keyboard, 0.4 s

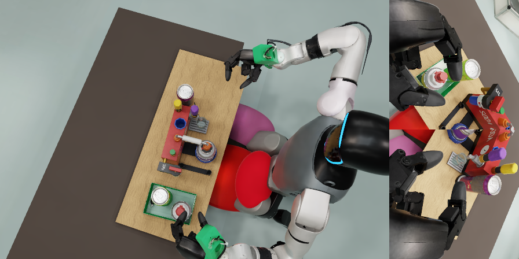R 124 896 393, -47 50 -73, -84 1 55, 39, tips 2 61 134, 0 110 127, -42 41 60. L -9 896 -15, 4 50 87, 100 0 -5, 29, tips 4 -67 130, 0 -105 126, -42 -41 59. Camera 1110, 0 97 26, 100 0 0

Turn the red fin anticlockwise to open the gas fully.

esc
